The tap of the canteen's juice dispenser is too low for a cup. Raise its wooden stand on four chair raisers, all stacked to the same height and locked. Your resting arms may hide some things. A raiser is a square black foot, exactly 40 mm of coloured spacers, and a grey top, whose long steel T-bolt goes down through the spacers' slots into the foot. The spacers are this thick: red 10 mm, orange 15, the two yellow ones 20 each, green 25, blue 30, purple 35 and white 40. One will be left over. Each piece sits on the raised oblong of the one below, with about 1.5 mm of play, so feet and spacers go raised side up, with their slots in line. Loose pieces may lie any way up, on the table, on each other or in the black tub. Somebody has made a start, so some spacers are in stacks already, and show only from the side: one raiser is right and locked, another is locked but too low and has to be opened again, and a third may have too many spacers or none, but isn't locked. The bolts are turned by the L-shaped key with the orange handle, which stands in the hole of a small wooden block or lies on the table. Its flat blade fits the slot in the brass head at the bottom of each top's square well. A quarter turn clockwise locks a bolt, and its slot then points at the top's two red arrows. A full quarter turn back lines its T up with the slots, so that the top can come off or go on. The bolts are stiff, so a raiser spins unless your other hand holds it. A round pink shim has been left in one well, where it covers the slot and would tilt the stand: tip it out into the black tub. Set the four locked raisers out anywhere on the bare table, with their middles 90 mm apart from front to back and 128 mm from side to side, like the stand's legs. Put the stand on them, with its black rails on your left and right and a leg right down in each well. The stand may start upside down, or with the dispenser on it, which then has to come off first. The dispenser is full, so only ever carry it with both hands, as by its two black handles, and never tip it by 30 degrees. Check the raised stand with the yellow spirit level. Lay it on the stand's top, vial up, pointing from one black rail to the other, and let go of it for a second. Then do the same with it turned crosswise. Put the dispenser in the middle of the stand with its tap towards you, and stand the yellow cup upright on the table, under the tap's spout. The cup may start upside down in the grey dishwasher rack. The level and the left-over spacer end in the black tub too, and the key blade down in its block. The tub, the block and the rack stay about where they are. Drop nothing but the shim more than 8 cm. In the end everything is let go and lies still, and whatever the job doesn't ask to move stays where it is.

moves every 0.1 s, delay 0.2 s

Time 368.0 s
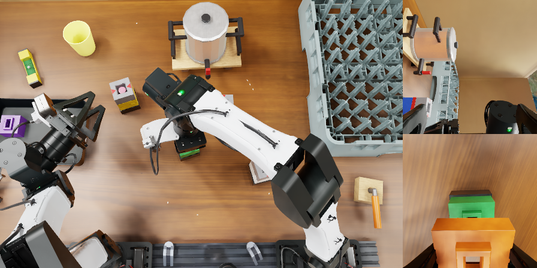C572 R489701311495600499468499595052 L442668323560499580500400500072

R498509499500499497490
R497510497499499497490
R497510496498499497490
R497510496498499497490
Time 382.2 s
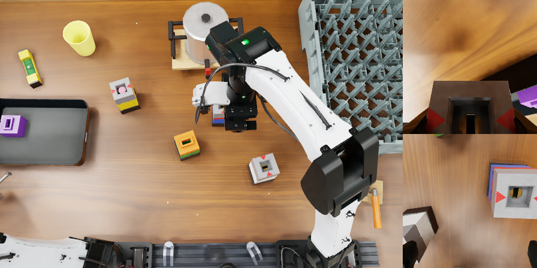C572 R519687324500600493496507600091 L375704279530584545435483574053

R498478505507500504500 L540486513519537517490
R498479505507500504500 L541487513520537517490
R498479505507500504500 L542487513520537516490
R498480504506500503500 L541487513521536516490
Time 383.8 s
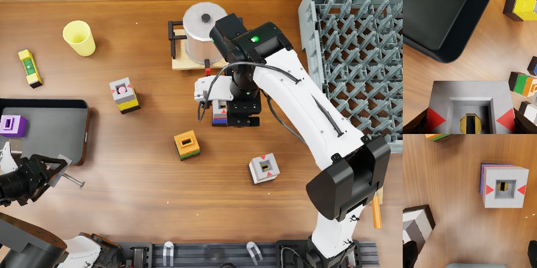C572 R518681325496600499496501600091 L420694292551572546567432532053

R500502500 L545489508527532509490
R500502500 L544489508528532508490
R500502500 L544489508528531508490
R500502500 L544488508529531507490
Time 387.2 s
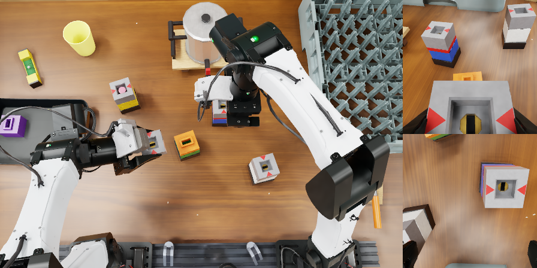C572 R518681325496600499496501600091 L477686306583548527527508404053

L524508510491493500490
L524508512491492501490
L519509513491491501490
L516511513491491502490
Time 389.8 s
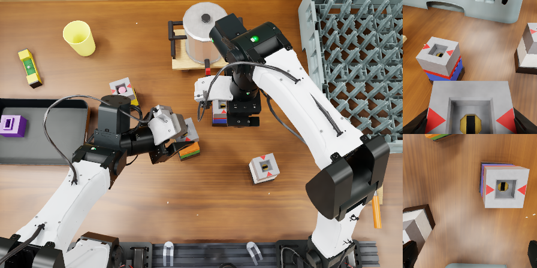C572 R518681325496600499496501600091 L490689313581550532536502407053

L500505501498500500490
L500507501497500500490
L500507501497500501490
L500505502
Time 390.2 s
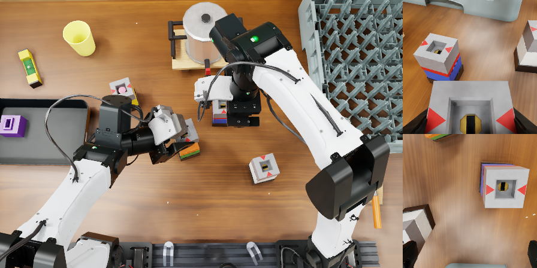C572 R518681325496600499496501600091 L490690313581551530536499407053

L501502503
L501499503
L501498503
L501497503
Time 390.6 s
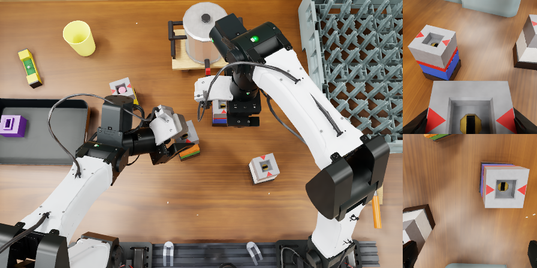C572 R518681325496600499496501600091 L490692313580552529536497407053

L501497503
L501497503
L500497503
L500498502
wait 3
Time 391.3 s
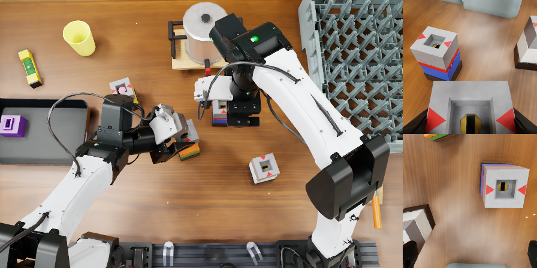C572 R518681325496600499496501600091 L490692313580552529536498407053

hold
L498509496
L497517492499500500490
L496527489497500500490
L495535486494500501490
L496535487494500501490
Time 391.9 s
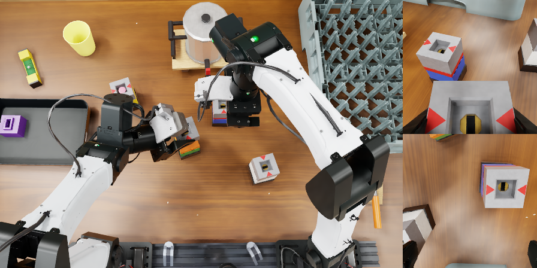C572 R518681325496600499496501600091 L491694314581550531536501407053

L497532489495501501490
L498528491496501500490
L498525491497501500490
L498519491
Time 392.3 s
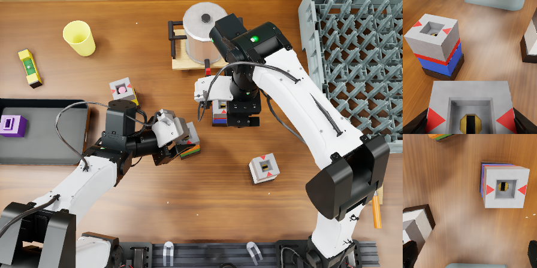C572 R518681325496600499496501600091 L491700314581551531536500407053

L498516492497500500490
L498512493498500500490
L498510492499500500490
L498510491
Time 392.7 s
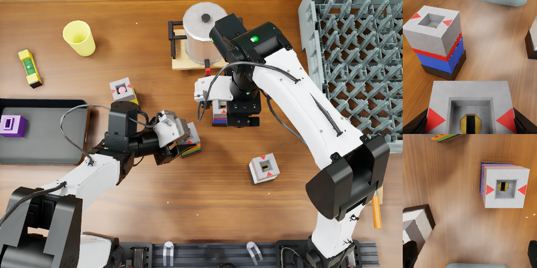C572 R518681325496600499496501600091 L491703316581550532536501407053

L497510490497500501490
L497511489496500501490
L497511489496500501490
L498510490496500501490
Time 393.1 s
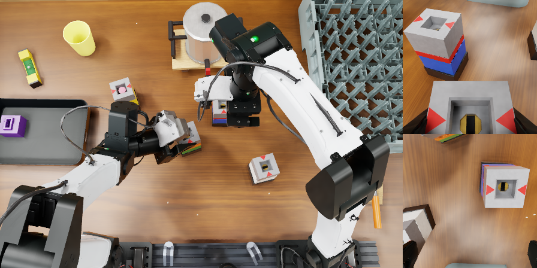C572 R518681325496600499496501600091 L491703316581549532536503407053

L498508492497500501490
L498506494
L498506494
L499506494
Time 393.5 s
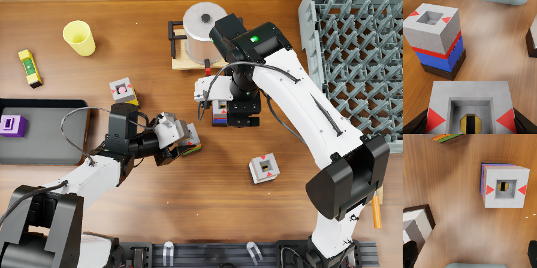C572 R518681325496600499496501600091 L491704315581550532536502407053

L499506494
L498506494
L499506494
L499505494
L499504497
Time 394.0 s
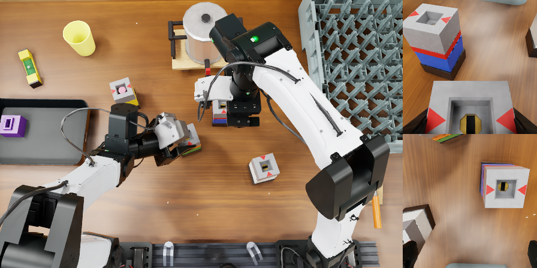C572 R518681325496600499496501600091 L491705314581550531535501406053

hold
hold
hold
hold
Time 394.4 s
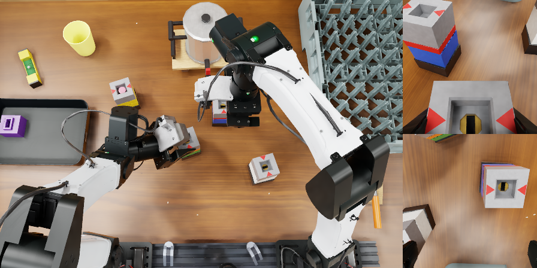C572 R518681325496600499496501600091 L491705313581550530535500406053

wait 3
L499499502
hold
L500499502
L497497501
L494494500502500500490
L492495496502502500490
L490495493503503499490
L491496492503504499490
L492497491503504499490
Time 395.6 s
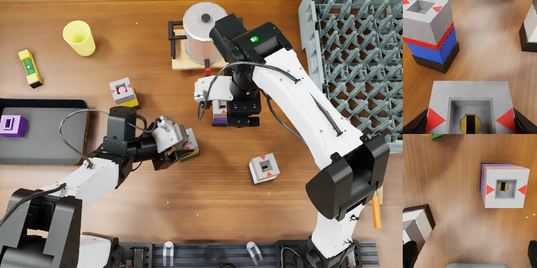C572 R518681325496600499496501600091 L489705311581551529534499406053

L494498492503504499490
L496499492503504499490
L497499494502503499490
L498499496
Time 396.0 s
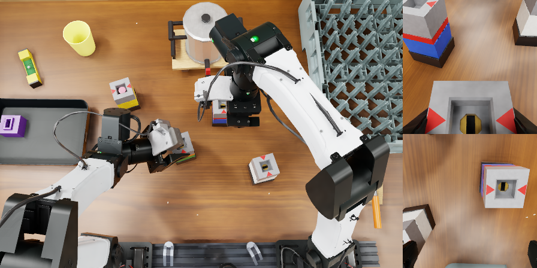C572 R518681325496600499496501600091 L487705309582551526531499405053

L499499497
L499499498
L498499498
L499499498
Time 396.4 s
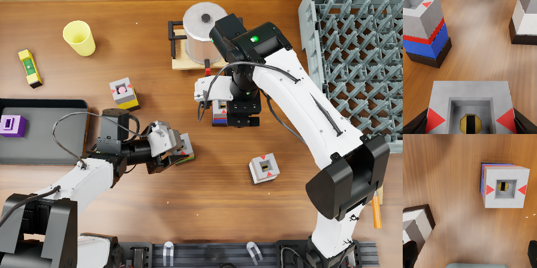C572 R518681325496600499496501600091 L487705309582551525529500404053

L499499498
L499499498
L499500498
hold
hold
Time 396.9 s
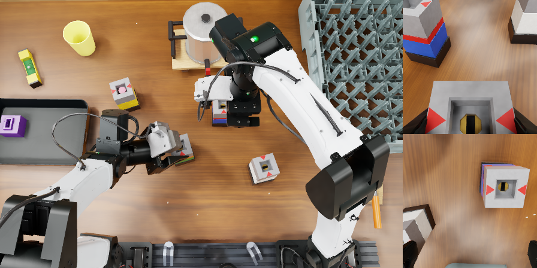C572 R518681325496600499496501600091 L487705308582551525529500404053

hold
R514500488501506501465 L500500500500500500540
R528500476502511502465 L500500500500500500540
R538495470505518504483 L500498502501500500523
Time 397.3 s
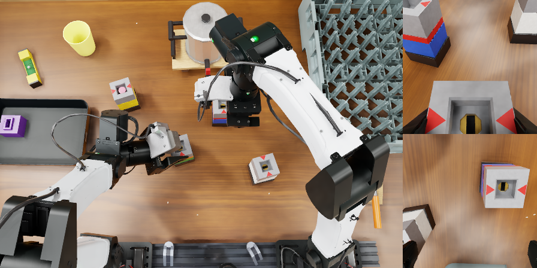C572 R521685322498600496497504600065 L487706307582551525529499404080

R540485472509522507500 L501496504
R538484474510524508500 L486483507505498500500
R535490474509524508500 L471470511508496500500
R533493475508524508500 L465464509510498499500
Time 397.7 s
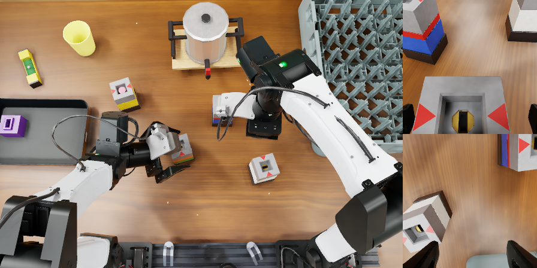C572 R534684313495600502515499599057 L485706306582552524530496405091

R533493475508524509500 L469463507511502499500
R533493476508524509500 L481474497509506498500
R533493476508524509500 L491482494508508498500
R533494476508524508500 L498486498509508498500
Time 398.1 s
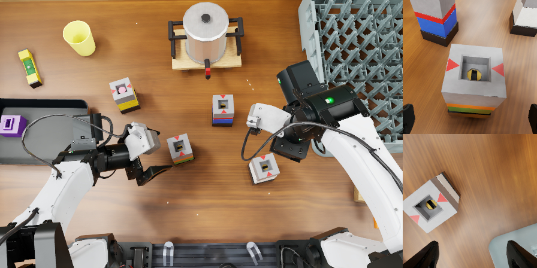C572 R547684305491599511539493592057 L473700304580554527536493407091

R533495476508524508500 L500486505509506498500
R533495476509523508500 L501487509508503498500
R534495476509523508500 L501488509506502498500
R534495476508522507500 L501490507504501498500
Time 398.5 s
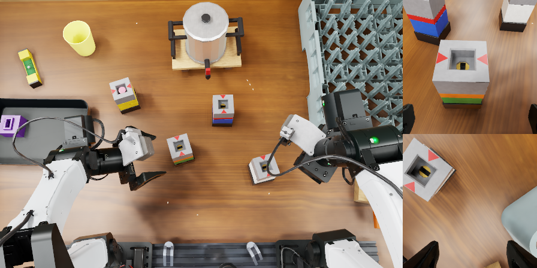C572 R560684296490597521563490577057 L473699302581553524530497405091

R534496475507521507500 L501490507504501498500
R533496475507520507500 L501492506503501498500
R532496474507518506500 L501494504
R531497474508516507500 L501497502
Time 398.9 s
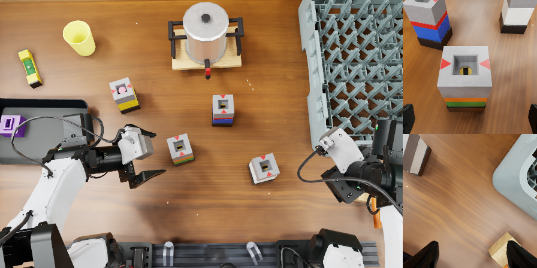C572 R577683286494595531587490549057 L473697303582551525529500404091

R530497475508514507500
R529497477509511506500
R529496479510509506500
R529496481511507505500
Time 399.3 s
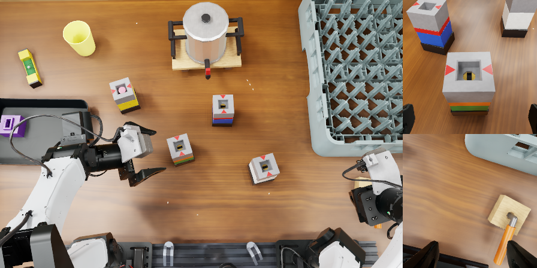C572 R588684276496594535597495524057 L473696304583550525529500404091

R530495482512506503500
R530498484513506500500
R529502485512506499500
R521514491510504497500
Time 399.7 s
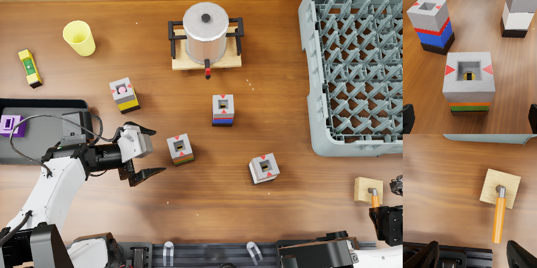C572 R598686267492591541600506505057 L473696304583550525529500404091

R514527496508502497500
R505531502506499497500
R502528505505498497500
R505516505504498495500
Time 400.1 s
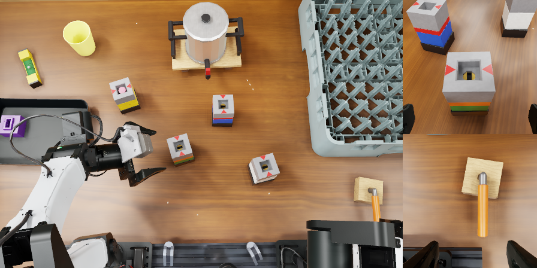C572 R604697264494588547600506501057 L473696304583550525529500404091

R509507504503499493500
R508501504503500494500
R505498504503500497500
R502497504503500498500
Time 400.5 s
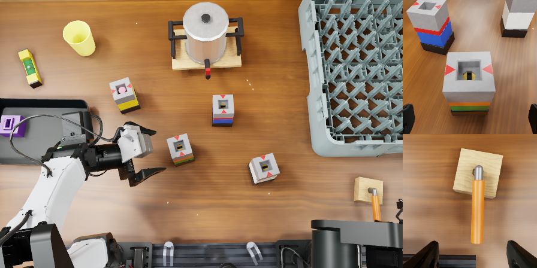C572 R606701264497588548600502502057 L473696304583550525529500404091

R503497504503500498500
R503496504503500498500
R503496504503500498500
R502497503502500498500
R502498502
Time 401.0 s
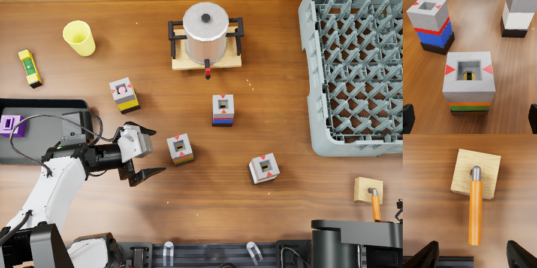C572 R606700264497587549600502502057 L473696304583550525529500404091

R501498501
hold
hold
hold
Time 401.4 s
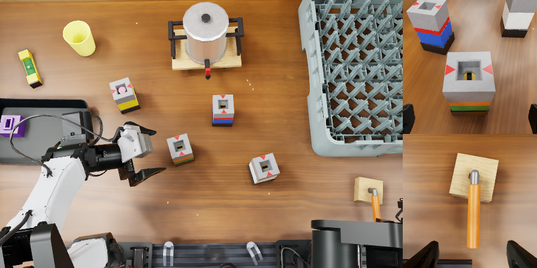C572 R606700265498587550600501502057 L473696304583550525529500404091

hold
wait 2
R492515507500500502500
R484531514500500505500
R483539518500501507500
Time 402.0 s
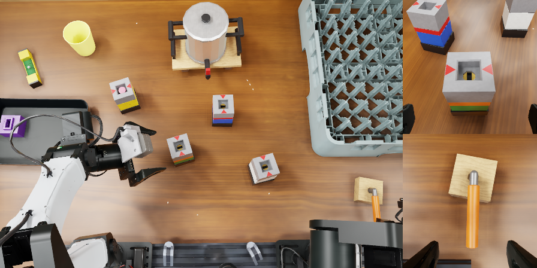C572 R607701265500587550600498502057 L473696304583550525529500404091

R489537518500504507500
R498526515500506505500
R500519512500506506500
R503511509500506504500
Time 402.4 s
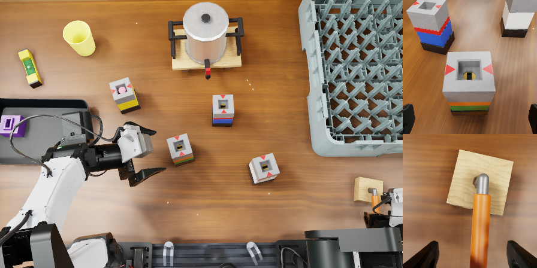C572 R605713271500587550600498504057 L473696304583550525529500404091

R504507506500505502500
R501505504500504503500
R498504502499503504500
R496504501499502504500
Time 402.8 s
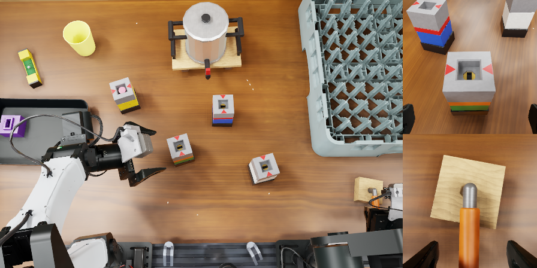C572 R607714273503586550600497500057 L473696304583550525529500404091

R496504501499501503500
R496504500
R496504500
R497503500
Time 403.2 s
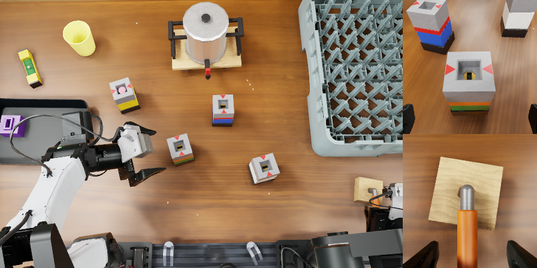C572 R607715273502586550600499499057 L473696304583550525529500404091

R498503500
hold
hold
hold
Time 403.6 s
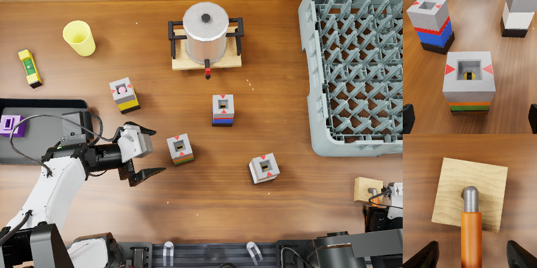C572 R606715273501587550600500499057 L473696304583550525529500404091

hold
hold
R500500500500500500460
R500500500500500500460
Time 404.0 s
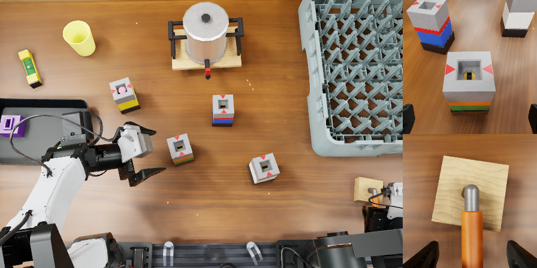C572 R606716273501587550600500498047 L473696304583550525529500404091

R500500500500500500472
R500500500500500500490
R500500500500500500493
R500499500500500500493
